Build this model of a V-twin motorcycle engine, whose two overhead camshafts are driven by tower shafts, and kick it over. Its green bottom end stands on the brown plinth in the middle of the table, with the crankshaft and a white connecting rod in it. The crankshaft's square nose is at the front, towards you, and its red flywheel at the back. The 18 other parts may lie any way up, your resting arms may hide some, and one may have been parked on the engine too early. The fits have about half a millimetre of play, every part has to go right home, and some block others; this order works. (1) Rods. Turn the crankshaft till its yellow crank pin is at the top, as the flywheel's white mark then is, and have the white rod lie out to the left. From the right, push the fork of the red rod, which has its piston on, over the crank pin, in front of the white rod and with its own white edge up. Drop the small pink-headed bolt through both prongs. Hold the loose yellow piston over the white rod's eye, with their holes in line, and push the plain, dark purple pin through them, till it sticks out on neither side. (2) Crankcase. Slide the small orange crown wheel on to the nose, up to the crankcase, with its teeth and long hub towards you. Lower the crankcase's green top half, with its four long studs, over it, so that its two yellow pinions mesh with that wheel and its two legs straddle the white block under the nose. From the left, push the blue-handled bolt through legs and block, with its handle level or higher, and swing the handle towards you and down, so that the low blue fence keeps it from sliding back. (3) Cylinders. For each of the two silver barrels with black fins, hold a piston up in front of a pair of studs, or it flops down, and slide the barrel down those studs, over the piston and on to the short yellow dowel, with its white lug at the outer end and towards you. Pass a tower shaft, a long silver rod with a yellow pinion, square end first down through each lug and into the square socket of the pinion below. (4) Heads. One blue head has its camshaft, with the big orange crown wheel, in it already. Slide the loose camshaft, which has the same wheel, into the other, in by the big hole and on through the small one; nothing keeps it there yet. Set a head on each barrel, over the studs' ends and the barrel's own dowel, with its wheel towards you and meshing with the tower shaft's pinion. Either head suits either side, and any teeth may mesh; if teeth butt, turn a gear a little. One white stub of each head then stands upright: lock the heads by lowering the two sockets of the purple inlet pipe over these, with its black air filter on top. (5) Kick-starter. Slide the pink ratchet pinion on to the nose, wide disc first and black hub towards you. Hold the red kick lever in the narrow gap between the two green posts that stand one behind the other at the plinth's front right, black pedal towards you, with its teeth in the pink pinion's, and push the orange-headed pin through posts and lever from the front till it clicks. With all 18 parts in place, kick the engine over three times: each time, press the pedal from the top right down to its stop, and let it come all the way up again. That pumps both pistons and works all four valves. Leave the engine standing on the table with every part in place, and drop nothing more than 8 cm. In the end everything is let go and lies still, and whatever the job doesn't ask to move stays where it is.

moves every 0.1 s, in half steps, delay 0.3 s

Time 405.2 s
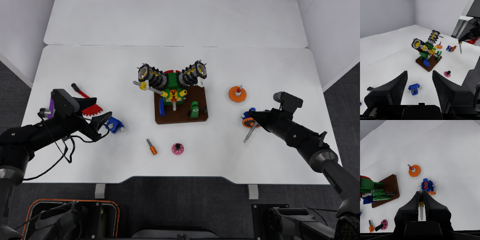C567 R572678336490572568591534478010 L449654325559549564574500433059

R468386584553516511491
R459382570551514516491
R453378558549514520491
R435384531541510528491
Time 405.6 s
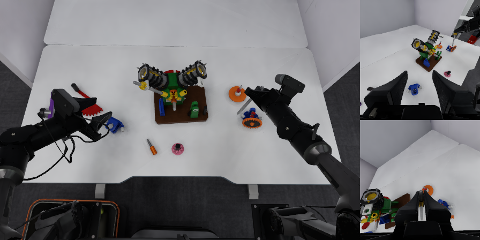C567 R567663351493550586588544482010 L449654325559549564574500433059

R422390510534508532491
R430416493524504531491
R445436487515502523491
R467450488511502515491
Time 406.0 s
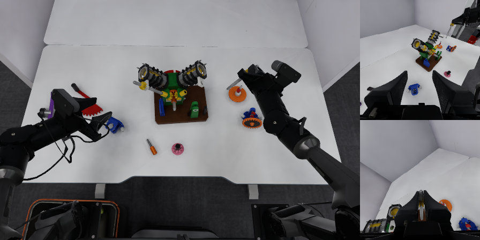C567 R556647357492530595581558489010 L449654325559549564574500433059

R475456487509502514491
R479458487509500512491
R481462489508500510491
R486468491508500508491
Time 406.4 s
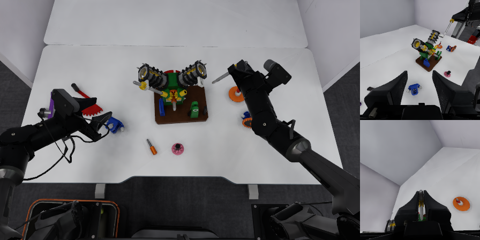C567 R548643355490525596574566490010 L449654325559549564574500433059

R486472493506500506491
R488478497506502504491
R488484497506502504491
R490486498506502502491
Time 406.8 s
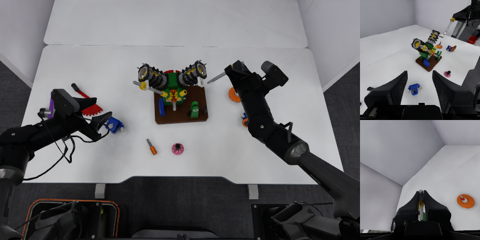C567 R545641354489524596572568491010 L449654325559549564574500433059

R492490500
R492494500
R494494500
R496492500
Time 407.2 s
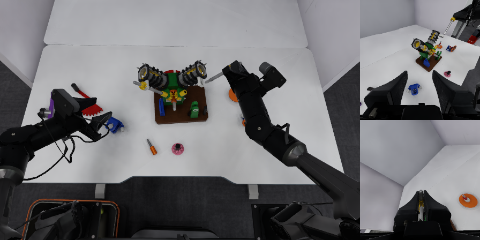C567 R544641353489523597572569492010 L449654325559549564574500433059

R498492502
R500492502
R498492502
R498492500
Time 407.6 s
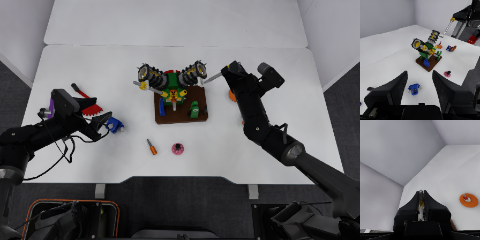C567 R543641353489522597572569492010 L449654325559549564574500433059

R498492500
R500494502
R500494502
hold
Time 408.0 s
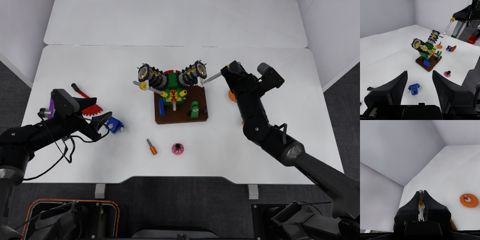C567 R543641353489522597572569492010 L449654325559549564574500433059

hold
hold
hold
R498504500
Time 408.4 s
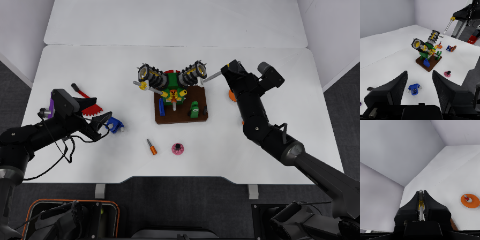C567 R543640353489522597571570492010 L449654325559549564574500433059

R496506498502500500491
R496508498
R494510498
R492514498
R492514496
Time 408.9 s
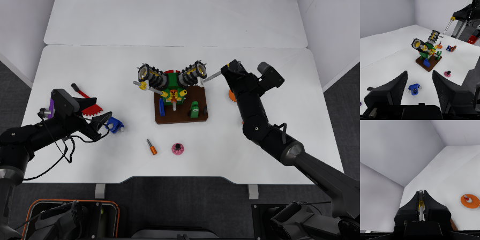C567 R543640353490521597571570493010 L449654325559549564574500433059

R492514496
R494514496
R492514496
R492516496
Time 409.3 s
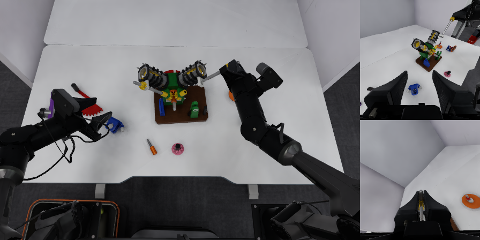C567 R542640353490520597571570493010 L449654325559549564574500433059

R488518497
R488520497
R486520497
R486522495
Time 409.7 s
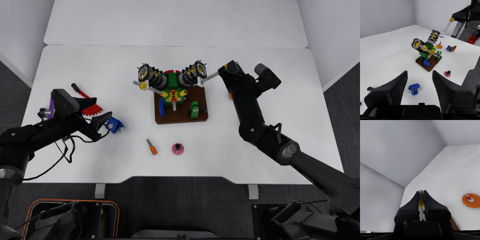C567 R541641353490520597571570493010 L449654325559549564574500433059

R484522495
R484524493
R482526493496494498491
R480528493496494498491
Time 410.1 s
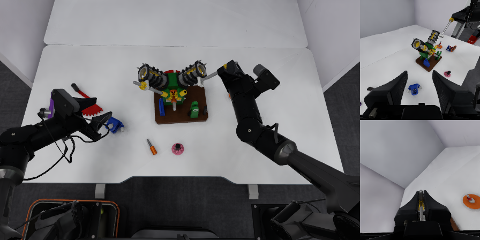C567 R541641354492518598571571493010 L449654325559549564574500433059

R480530493496494498491
R478530493494494498491
R476534493494492498491
R474536491494490496491
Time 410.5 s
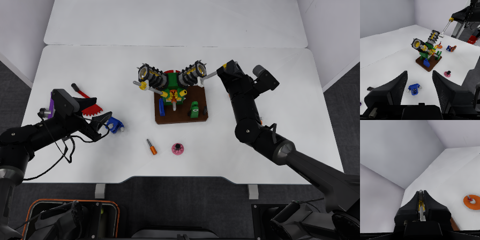C567 R541641354493517598570571493010 L449654325559549564574500433059

R470540491494488498491
R465544490494486496491
R461548490494486496491
R459552488494484496491
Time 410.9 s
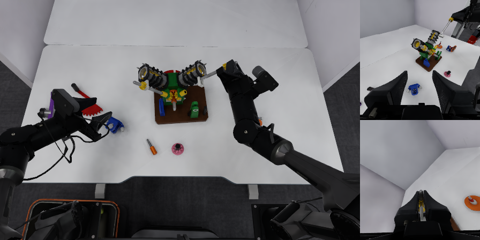C567 R541641354493515599570571494010 L449654325559549564574500433059

R455556488492482496491
R500500500500500500491
R500500500500500500491
R494508500
